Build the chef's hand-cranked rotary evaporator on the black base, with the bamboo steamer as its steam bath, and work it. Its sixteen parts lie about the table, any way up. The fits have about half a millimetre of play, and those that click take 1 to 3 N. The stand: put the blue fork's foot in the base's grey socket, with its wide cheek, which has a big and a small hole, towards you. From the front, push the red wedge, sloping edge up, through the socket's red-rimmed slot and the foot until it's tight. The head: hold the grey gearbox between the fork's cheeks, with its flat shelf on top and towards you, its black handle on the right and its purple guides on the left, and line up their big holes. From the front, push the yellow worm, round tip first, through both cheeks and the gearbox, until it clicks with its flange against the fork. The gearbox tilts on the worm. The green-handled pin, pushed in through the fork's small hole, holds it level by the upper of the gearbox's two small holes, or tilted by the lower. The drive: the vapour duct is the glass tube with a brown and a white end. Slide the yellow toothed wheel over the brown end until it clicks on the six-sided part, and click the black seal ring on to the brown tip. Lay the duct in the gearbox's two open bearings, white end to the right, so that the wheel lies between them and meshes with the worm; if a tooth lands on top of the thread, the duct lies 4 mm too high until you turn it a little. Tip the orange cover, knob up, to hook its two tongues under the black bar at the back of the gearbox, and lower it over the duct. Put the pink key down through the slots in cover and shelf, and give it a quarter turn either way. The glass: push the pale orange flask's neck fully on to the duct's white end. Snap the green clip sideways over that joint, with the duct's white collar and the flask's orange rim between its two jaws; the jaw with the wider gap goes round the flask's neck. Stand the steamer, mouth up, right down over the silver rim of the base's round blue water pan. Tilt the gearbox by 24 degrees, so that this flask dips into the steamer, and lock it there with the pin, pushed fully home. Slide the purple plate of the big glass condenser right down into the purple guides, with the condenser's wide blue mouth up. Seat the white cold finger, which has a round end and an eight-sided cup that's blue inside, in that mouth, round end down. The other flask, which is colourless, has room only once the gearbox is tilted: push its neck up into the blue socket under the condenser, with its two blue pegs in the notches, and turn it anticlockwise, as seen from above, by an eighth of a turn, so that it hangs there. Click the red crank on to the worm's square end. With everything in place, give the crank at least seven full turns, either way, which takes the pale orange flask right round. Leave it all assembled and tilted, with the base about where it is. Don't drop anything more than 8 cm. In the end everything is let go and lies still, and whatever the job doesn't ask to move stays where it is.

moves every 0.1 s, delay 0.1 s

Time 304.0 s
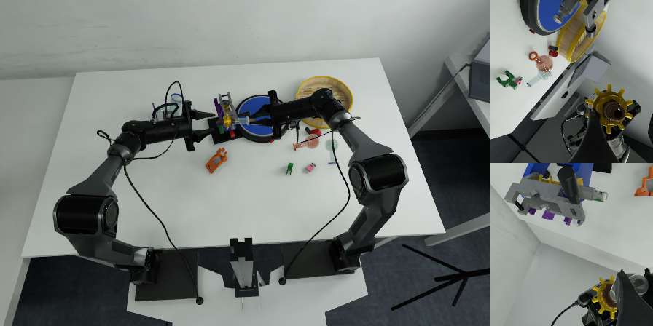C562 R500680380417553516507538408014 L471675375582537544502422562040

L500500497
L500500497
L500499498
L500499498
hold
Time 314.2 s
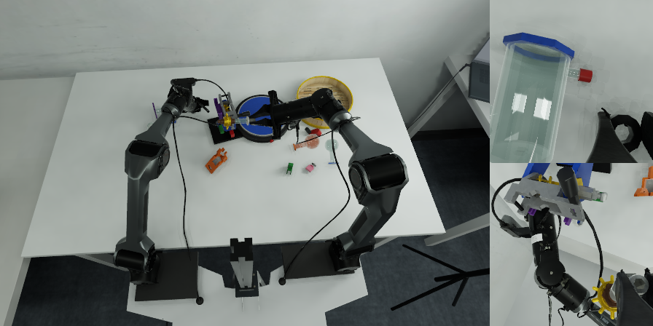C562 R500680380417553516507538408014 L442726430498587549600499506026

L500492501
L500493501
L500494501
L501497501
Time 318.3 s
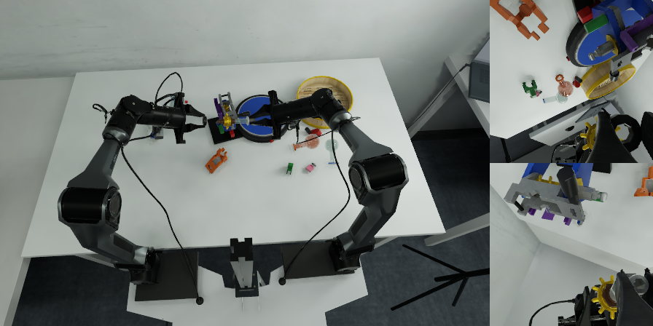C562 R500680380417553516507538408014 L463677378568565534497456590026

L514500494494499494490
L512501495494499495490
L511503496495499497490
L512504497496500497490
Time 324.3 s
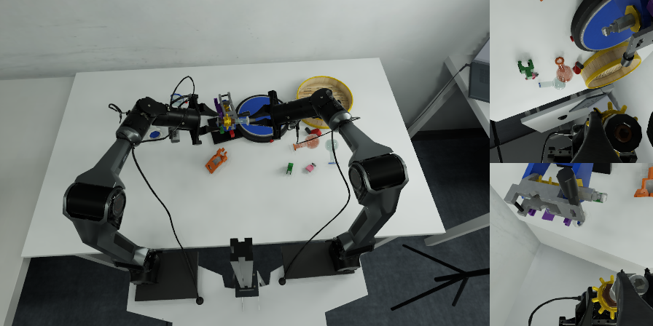C562 R500680380417553516507538408014 L474678378572562532492462592038

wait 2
L497496498
L494493497
L485486493
L478480490
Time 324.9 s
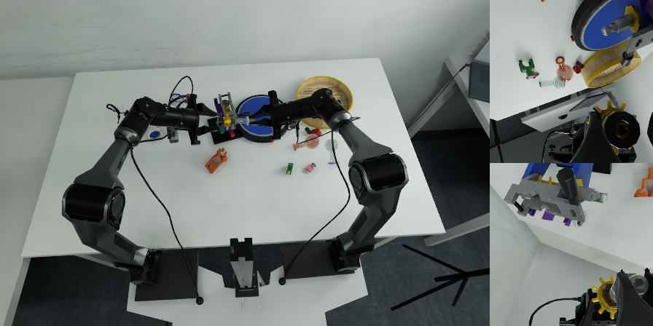C562 R500680380417553516507538408014 L472676377572562532492462592038

L483484492
L491491496
L496496500
L498497501
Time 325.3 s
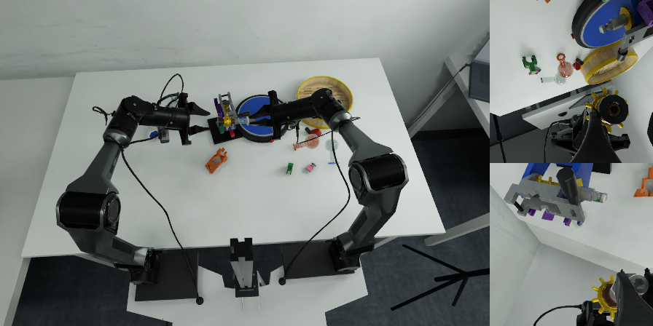C562 R500680380417553516507538408014 L468673374572561531492463592038

L499497501
L500497502
L499498501
hold
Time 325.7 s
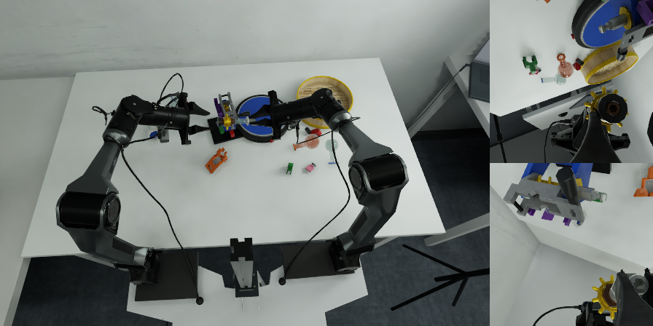C562 R500680380417553515507538408014 L468673375572562532492462592038

hold
hold
R497498511502498499490 L499499501503503501500
R495496521504496498490 L498498501507505502500
R494498534505495495490 L498498501511508503500
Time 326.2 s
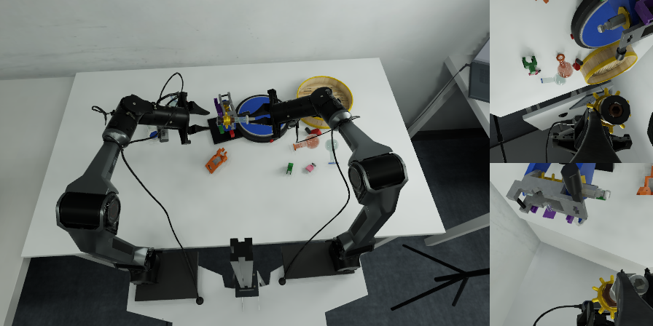C562 R499678383416552516508541409014 L468672375572562532494460592038

R495504540506494493490 L497498502513509503500
R497507538505495492490 L498498502513509503500
R499510539506495492490 L498498502514509503500
R500512540506495491490 L498498501515510503500
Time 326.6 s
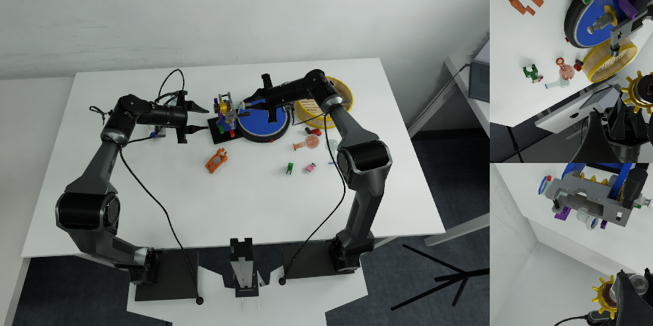C562 R496677396418556515516547413014 L466671375572561533505448585038

R501512534506496492490 L498498501513508502500
R502516532505497491490 L498499501514509503500
R503518533506498491490 L498498502516510504500
R504519531505499491490 L497498502518512504500
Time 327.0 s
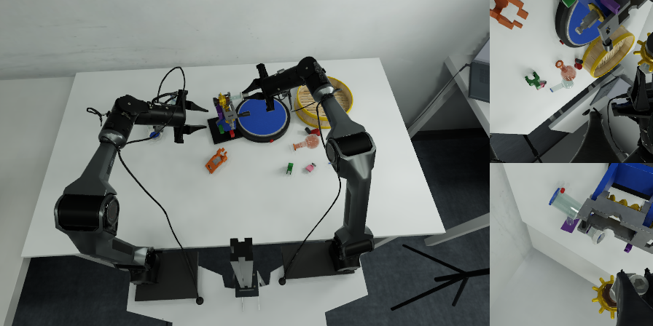C562 R495679406421560515523551417014 L466670376573559534515437576038

R504519527505499492490 L497497502519512505500
R504520519503500494490 L497498502520512505500
R504520513502500496490 L497498502520512505500
R503515508501500497490 L497498503520512505500
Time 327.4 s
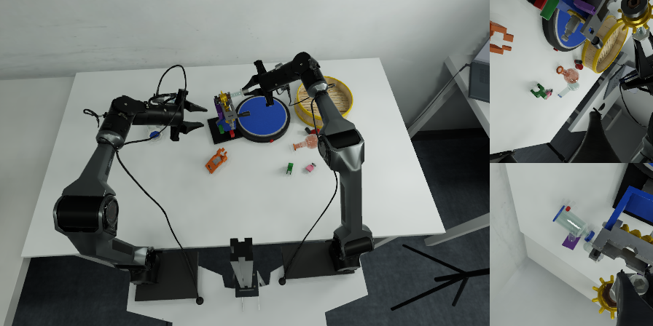C562 R495685413425564516528552420014 L464669376574556537531423556038

R502509506502500498490 L496497503520511505500
R503505505502501498490 L496497503519511505500
R503504505502501498490 L497497503519511505500
R503504505 L497497502520510505500
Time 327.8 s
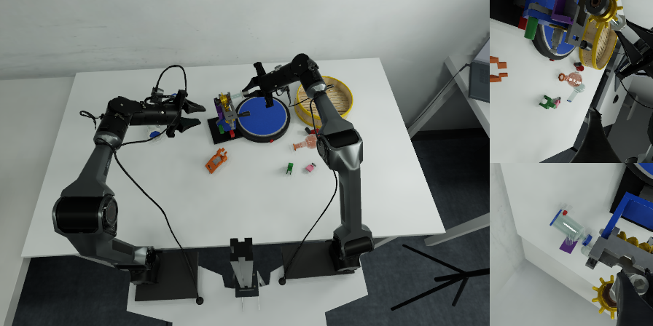C562 R495687413425564515528552420014 L463667377575554539543416533038

R502504505 L497497503520510506500
R502503504 L496497503520510506500
R501503503 L496497503520510506500
R501502502 L496497503520509506500
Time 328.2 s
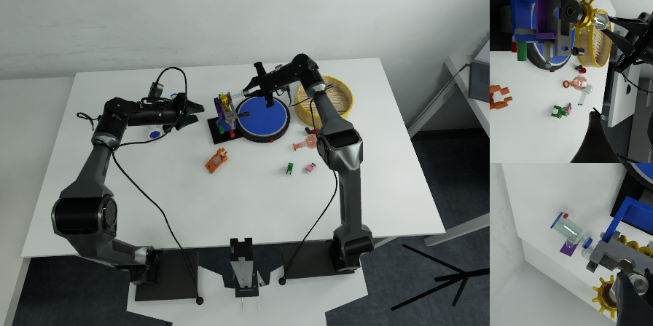C562 R496687414426565517529553420014 L462666378575551541552415509038

R500502501 L496497502519509506500
R500502500 L496497503519509506500
L496497503519509506500
L496498503519508506500
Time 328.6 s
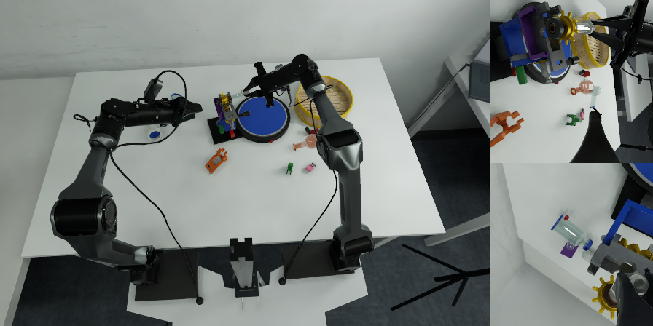C562 R496688415426565517529553420014 L460665379576549543559421486038

L496498503519508506500
L496498503518508506500
L496497503518507506500
L496497503518507506500
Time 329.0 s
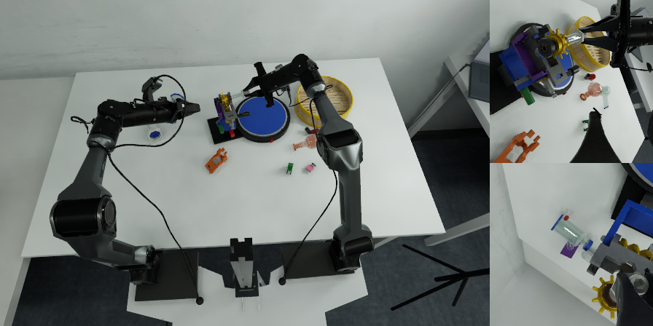C562 R496688415426565517529553420014 L459664380576546546563431465038

L496497503518507506500
L496497503518507506500
L496498502517506506500
L496498502517506506500
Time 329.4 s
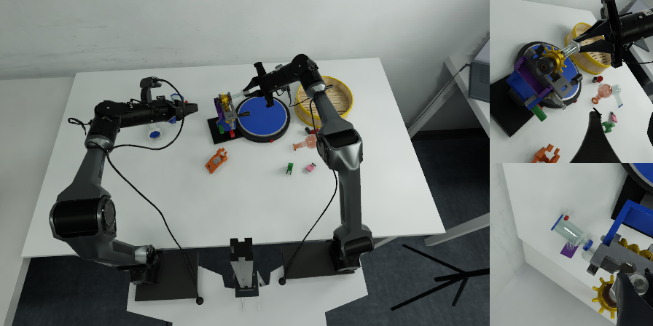C562 R496688415426565517529553420014 L457662380576544548565445447038

L496498502516506506500
L496497503516505506500
L496498503516505506500
L498499502511503503500
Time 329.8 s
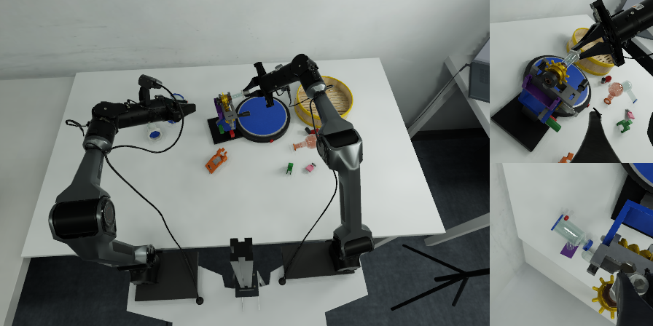C562 R496688415426565517529553420014 L456661381576541550564462434038

L499500501505501501500
hold
hold
L499501501
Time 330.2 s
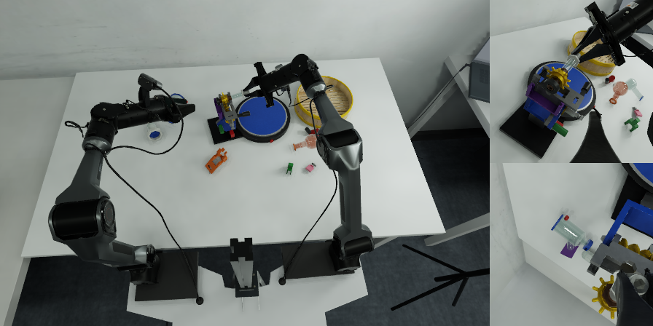C562 R496688415426565517529553420014 L456661381576541550564466431038

L499501501
L499501501
hold
hold
hold
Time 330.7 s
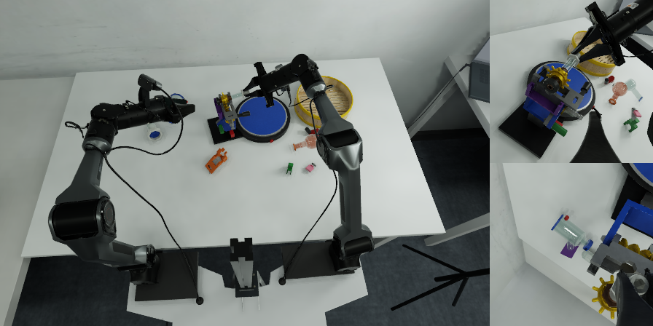C562 R496688415426565517529553420014 L456661381576540550564465431038

hold
R502506501
R504511503
R504513503
R503512503
R502509503
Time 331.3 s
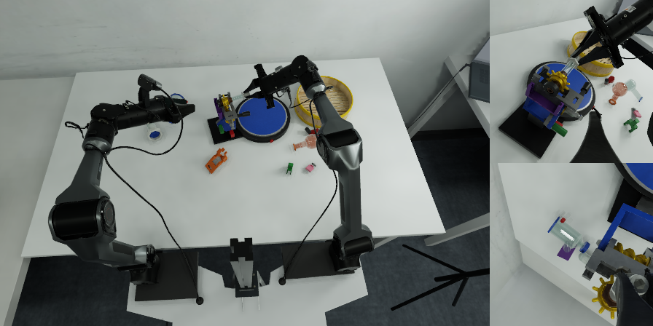C562 R496691415427566516530552420014 L456661381576540550564465431038

R501506503
R502504503
R503502503501502501490
R503502503
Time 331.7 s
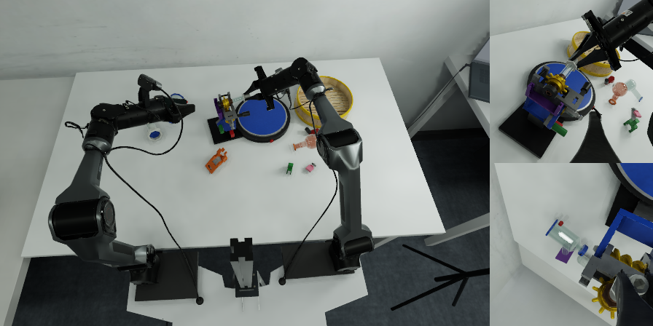C562 R497692415427566516530552420014 L456661381576540551564465431038

R504501503
R503498503
R503498503
R502498502
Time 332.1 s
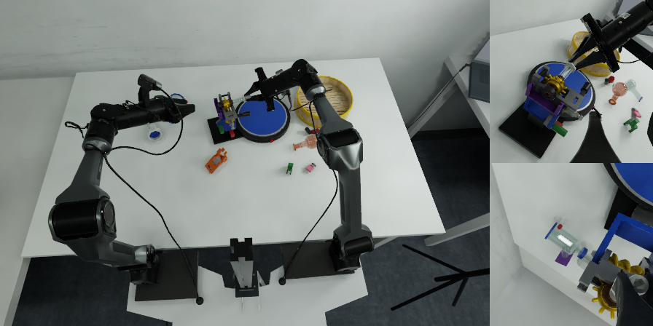C562 R497694415427566516529552420014 L456661381576540551564465431038

R502498502
R502502502501500503490
R502504502501500506490
R502504501501500506490
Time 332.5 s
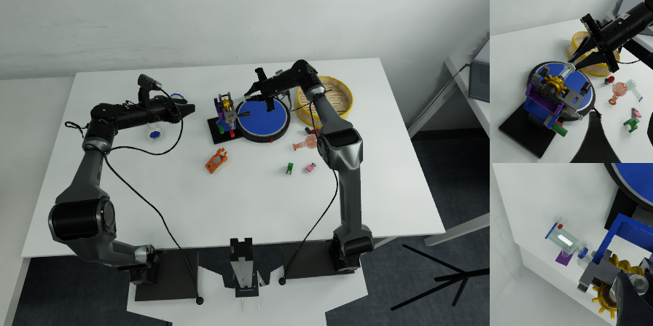C562 R497694415426565516528552420014 L456661381576540551564465431038

R502505501500500506490
R501504501500500506490
R501505501500500506490
R501505501500500505490
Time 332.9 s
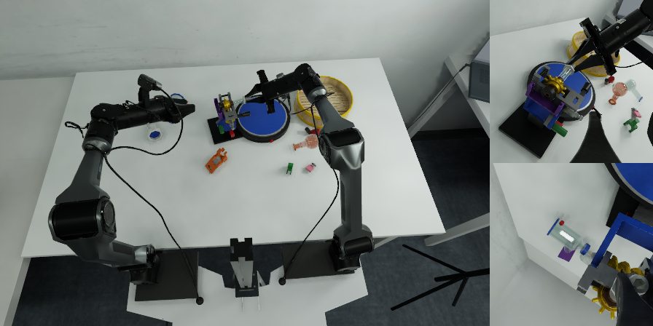C562 R497696415422561516525553419014 L456661381576540551564465431038

R501504501
R502504501
R501504501
R501503501
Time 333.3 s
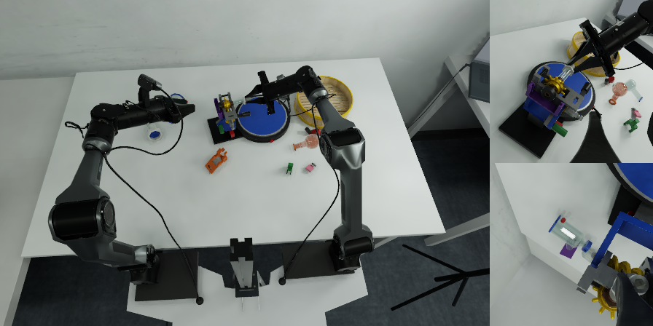C562 R497697415420558515524554419014 L456661381576540551564465431038

R501502501
R501501501
hold
hold
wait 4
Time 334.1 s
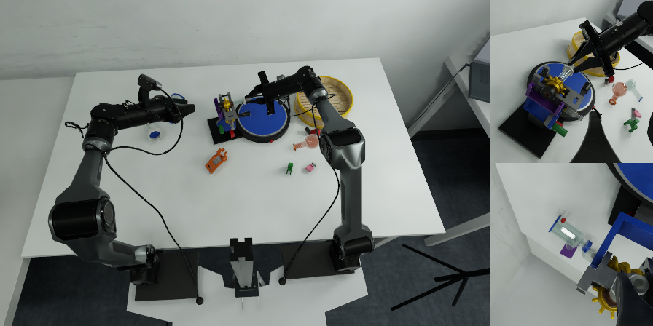C562 R497697415420558515523554419014 L456661381576540551564465431038

hold
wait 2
R501500500500500500514
R501500500500500500513
R501500500500500500510
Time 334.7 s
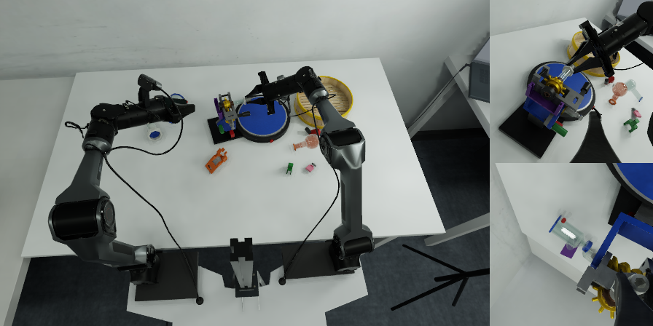C562 R497697415420558516523554419020 L456661381576540551564465431038

hold
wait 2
R503498498
R507495497499499500500
R517487495
